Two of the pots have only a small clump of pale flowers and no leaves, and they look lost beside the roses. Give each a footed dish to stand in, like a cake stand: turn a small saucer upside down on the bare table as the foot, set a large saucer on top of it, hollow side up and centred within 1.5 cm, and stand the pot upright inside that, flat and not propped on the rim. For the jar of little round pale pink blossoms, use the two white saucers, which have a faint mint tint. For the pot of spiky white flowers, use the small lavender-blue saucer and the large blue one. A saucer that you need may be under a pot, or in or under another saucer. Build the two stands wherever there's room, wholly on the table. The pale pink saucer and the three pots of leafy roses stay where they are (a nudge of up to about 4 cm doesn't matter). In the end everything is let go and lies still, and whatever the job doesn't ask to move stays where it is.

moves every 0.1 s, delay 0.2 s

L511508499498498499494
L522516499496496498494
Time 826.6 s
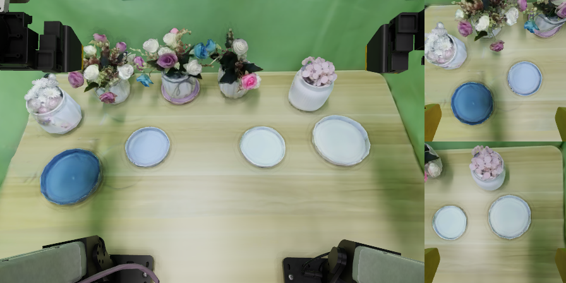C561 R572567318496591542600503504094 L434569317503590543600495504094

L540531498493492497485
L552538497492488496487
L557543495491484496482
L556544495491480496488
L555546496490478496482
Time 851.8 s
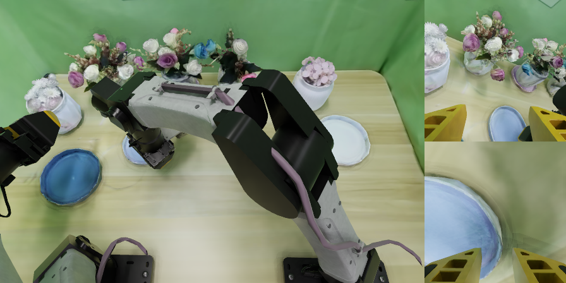C561 R463638311485599506573515433024 L422597311521537591584445503051

R501520498497501498500
R501520498497501498500
R501520497497501498500
R502520497497501497500
R503517497497501497500
R502511498498501498500
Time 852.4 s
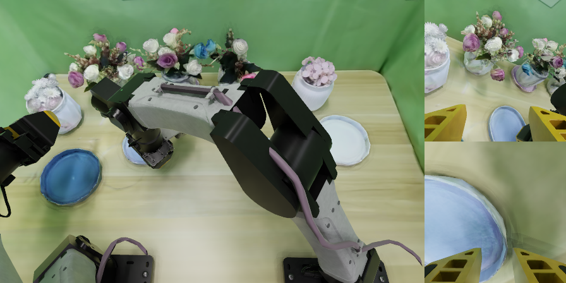C561 R463641311486599505573514433024 L422597311521537591584445503051

R500505499
R500505499
R501505499
R501504499
R500504499
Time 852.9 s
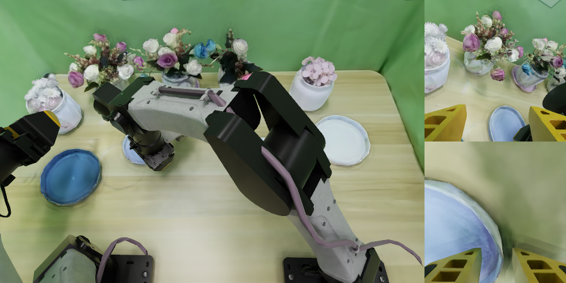C561 R463642311486599505572513432024 L422597311521537591584445503051

R500504499
R500504499
R500504499
R500504499
R501504499
R500503499499500500476
R500502499499500500476
R503503497498500499493
R505504496498499498495
R505504496498499498495
R505504496498499498495
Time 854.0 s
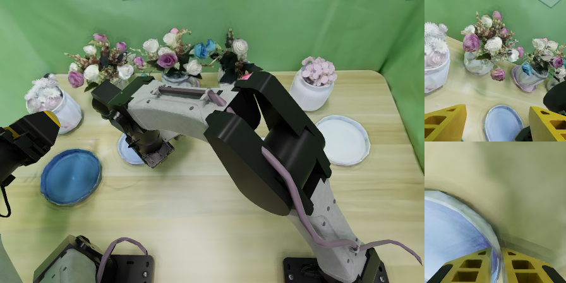C561 R461641312484599507571516431006 L422597311521537591584445503051

R505504496498499498495
R505504496498499498495
R505504497498499498495
R505504497498499498495
R505504497499499498495
R504504497499499498495
R504504497499499498495
R504503497
R504503497
R504503498
R504503497
R504503497
R504503498
R504503497
R504503497
R504502498
R504501498
R504499498
R503496498
R503492498501499500495
R502488499503499502495
R502483499505499504495
R500478499507500506495
R498475501507500507495
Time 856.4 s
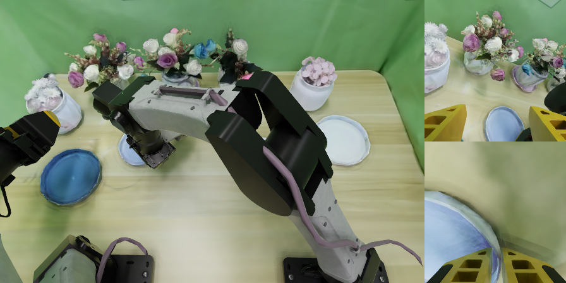C561 R463641311484599506572515432006 L422597311521537591584445503051

R495472504508501507495
R493472506508501507495
R491472507508501507495
R490472508508501507495
R489472509508501507495
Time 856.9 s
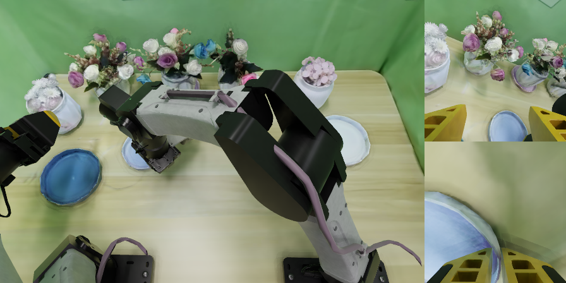C561 R465642309484598506572516433006 L422597311521537591584445503051

R489472509508501507495
R490472509507501506495
R490473510507501507495
R491477510506502506495
R493485508504501504495
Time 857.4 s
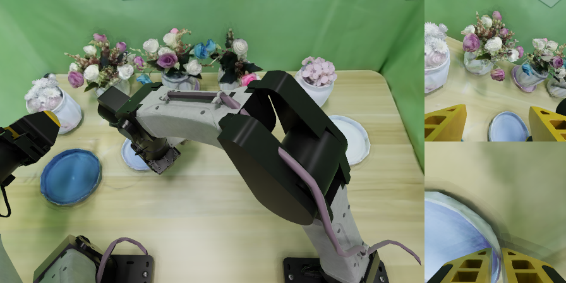C561 R465639309482598509572519434006 L422597311521537591584445503051

R496494504
R496498503
R496498503
R496498503
R497499502
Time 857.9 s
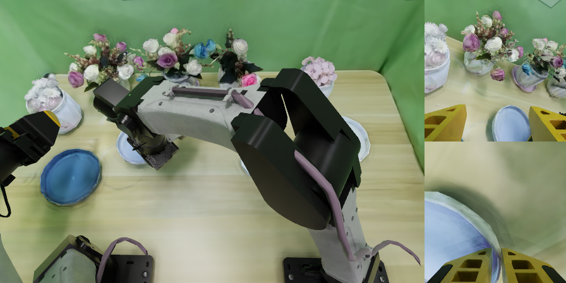C561 R463635310479597512571523434006 L422597311521537591584445503051

hold
R500503499
R501504499
R501504499
R501504499
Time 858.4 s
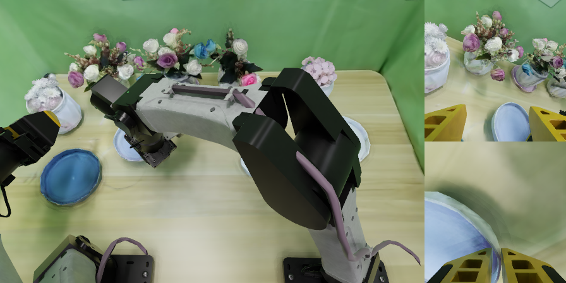C561 R462634311478597513571525434006 L422597311521537591584445503051

R501504499
R501504499
R501504499
R501504499
R501498499
R501493499
R505485501503496500495
R509479503507492500495
R520475503513485499495
R529471504519479498495
R535470505522475497495
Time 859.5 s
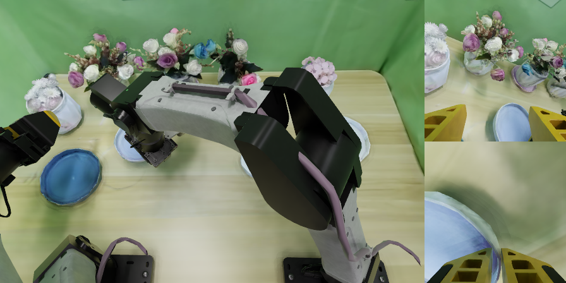C561 R465632311479597514575525438006 L422597311521537591584445503051

R537472506523473495495
R539476506523472493495
R540478506523472493495
R541479507523473492495 L511500498500504500500
R541479506523472492495 L521500497500509500500
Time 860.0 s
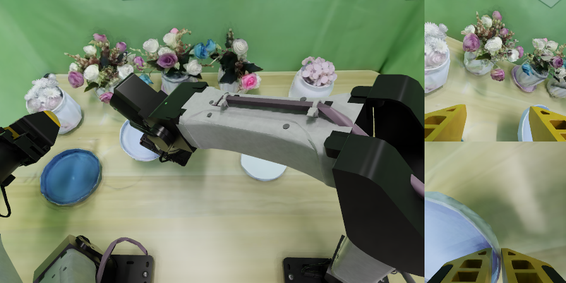C561 R476623313471590533589538474006 L422597311521537591584445503051

R540480505523472492495 L540498495501518501500
R539482503523472491495 L555495494503526502500
R538483502523472491495 L562491493505531504500
R536484500523471491495 L563488492507532505500
R535485499522470491495 L563488492508532505500
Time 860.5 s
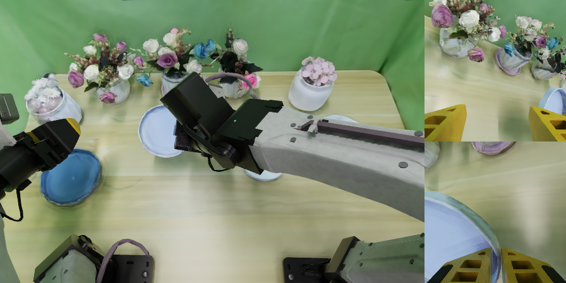C561 R490615317461579548592536514006 L437600308541540582580440490051

R532486497522469491495 L563489491508531503500
R530487495521468492495 L563492490506530501500
R528487494521468492495 L562494489504529500500
R526487493522467493495 L561499487500528499500
R523486491522466493495 L559503487497526499500
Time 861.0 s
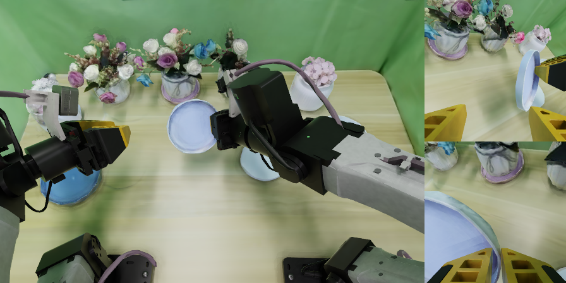C561 R506608322451567556585520549006 L462596305572536560569447450051

R516490489519469494495 L547506490496520499500
R509492488516472496495 L537508493495515499500
R501498487510479498495 L520507496496507500500
R497500487506486499495 L509507498496503500500
R495502488504490500495 L503505499
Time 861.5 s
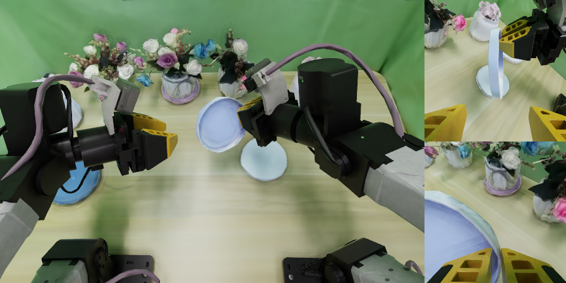C561 R515602324440559554568502573006 L480596302587536535550446432051

R498502490502494501495 L502504499
R499503491501496501495 L502503499
R500503492501497501495 L502503499
R500502494 L502503499
R500501497 L501503499
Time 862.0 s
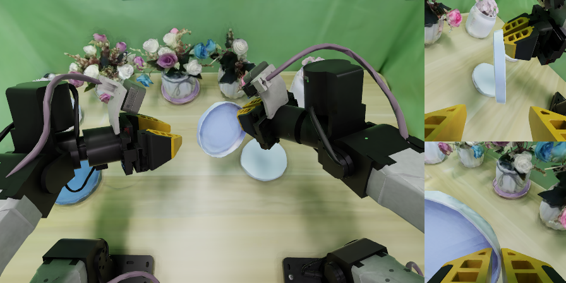C561 R514602322436558551563500578006 L481596302587536534550445433051

L500503499
L500503499
L500503499
L500503499
hold
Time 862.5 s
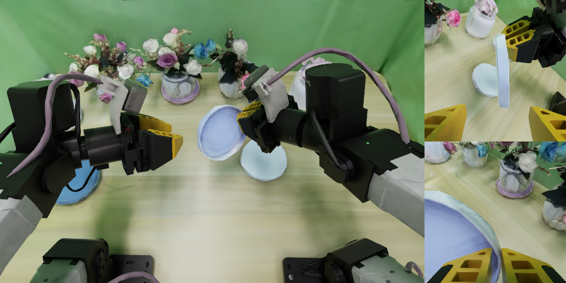C561 R514603321435557551562500579006 L481596302587536534550445433051

hold
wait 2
L505502500499499500500
L510504500498498500500
L518508501495496499500
L523512502492494499500
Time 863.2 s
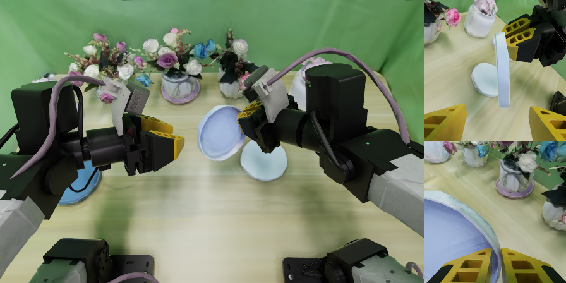C561 R514603321435557551562500579006 L483597302587536533549445432051

L525514506491493499500
L523515512491493500500
L517515514492493501500
L512514512493493501500
L505509508496494501460
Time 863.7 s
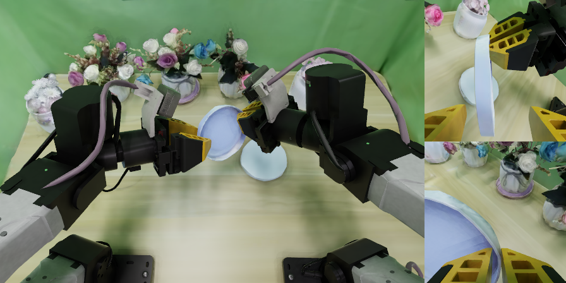C561 R514603321435557551562500579006 L495601303588536532548442434051

L501503506498495501460
L499501504499497501470
L499500502499498500486
L500499501499499499488
L500499501499499499488
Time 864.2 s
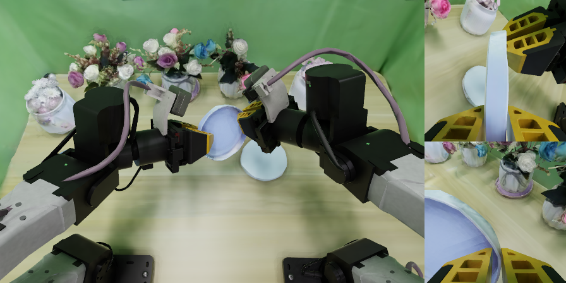C561 R514603321436557551562500578006 L496604305585539535552442438013

L500499501499499499488
hold
R500500500500499500520
R500500500500499500520
R500500500500499500513
hold
R504496495
R509492491
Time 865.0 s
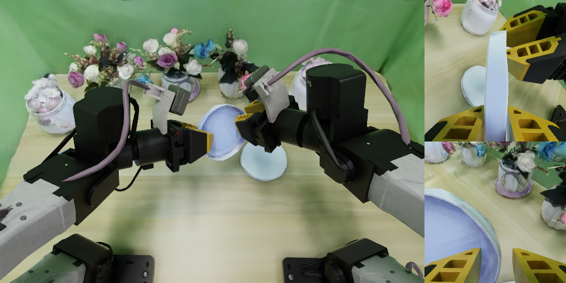C561 R514603321436557551562500578024 L496603305586538535552439440013

R521487485499501500500 L494503500508503507490
R529483483498502500500 L488506500514506513490
R544493493491507497500 L479510500525511524490
R554502505485511495500 L472505504537515530490
R562509515482514493500 L469499508546520535490
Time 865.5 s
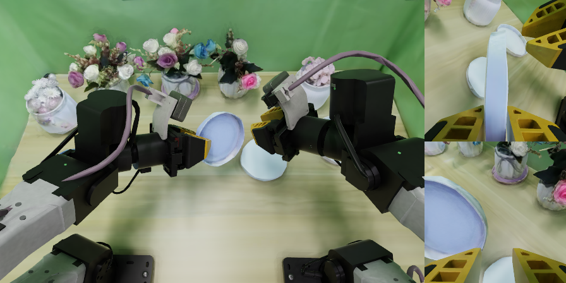C561 R526603315440564549567507574024 L492610302582548532556447437013

R565516518479514492500 L468497510551522537490
R568520519478514491500 L467499510552524539490
R571520520478515490500 L465502510551523541490
R574521521478516488500 L464507508548522543490
R577524520476516487500 L462514505545521544490
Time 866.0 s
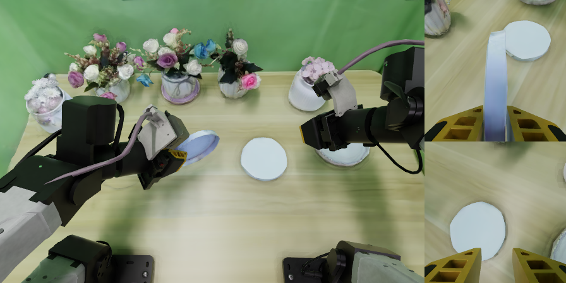C561 R554613319458584533585524547024 L478614305564563544547513413013

R579526518474517486500 L461521502542520545490
R580528517473518486500 L460521501541520546490
R578529515473518486500 L465522501536518542490
R577530512473518486500 L470520502533516538490
R556530506481513489500 L481524501521512526490
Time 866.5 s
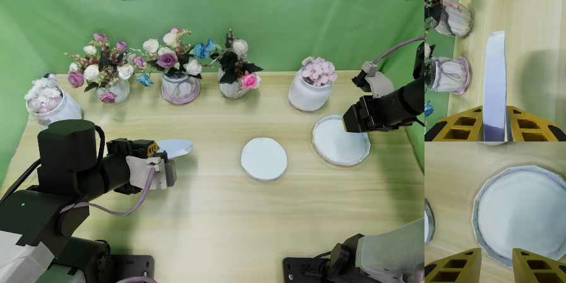C561 R584624326474596507596524516024 L463619307543561567504573432013

R536529501489508491500 L490528500511508516490
R517516499495504494500 L495525499501505510514
R509507501497502496500 L497521497495502507508
R505504499497502498500 L497519498489501509521
R505504499498502499500 L497519498485500510513
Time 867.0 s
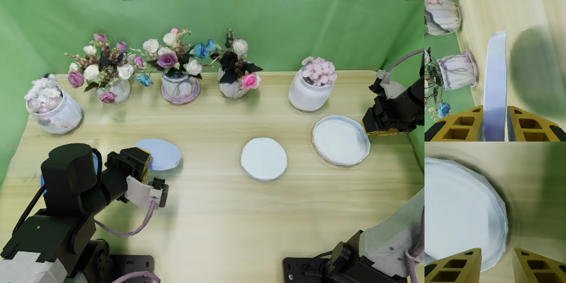C561 R598632327483598494598518503024 L458627308536559572479581445023

R504504500 L497516499482500512520
R504504500 L496508502484500512514
R503504500 L493501499486499512513
R503501501 L490498493487499511507
R502499502 L489486492491500509507
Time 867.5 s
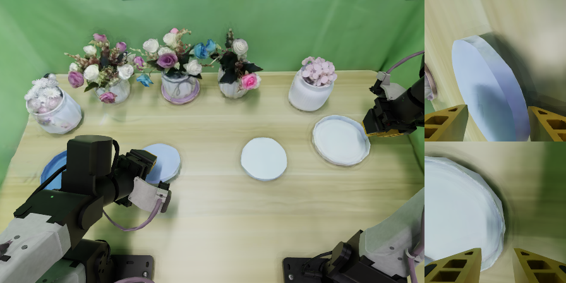C561 R598634326483598492598517502024 L457638304526582551468557424051

R502498502 L490477494494500507500
R501499502 L489470498498496502500
L486466502501490499500
L479472505500478495495
L474480507497468492495
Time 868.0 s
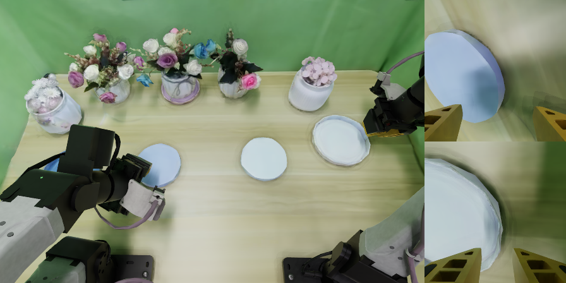C561 R599633326484598492599517501024 L452633297518591539467542416057

L470487506493460490493
L469488506492457489495
L469489506492455488493
L468490505492454488495
L468490505492453488494
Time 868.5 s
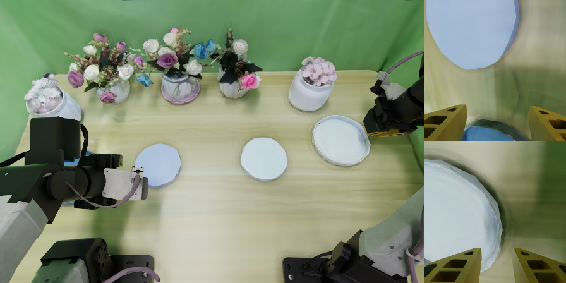C561 R599633326484598492599517501024 L439630296507593537514535408047

L467490505491453489500
L466490505491453489493
L466491504492453489495
L466491504492453490493
L466491504492452490495
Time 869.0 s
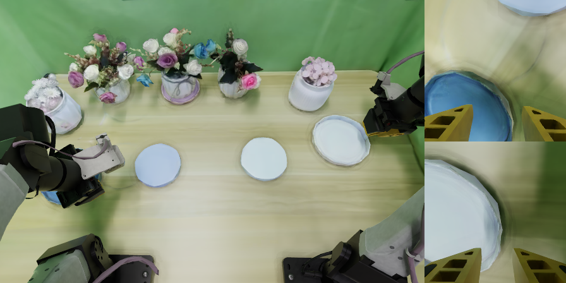C561 R599633326484598492599517501024 L426630295502597525569517430037

L465490505492452490494
L464490504492452490500
L464491504492452491500
L465491504492452491500
L465492504491451491500
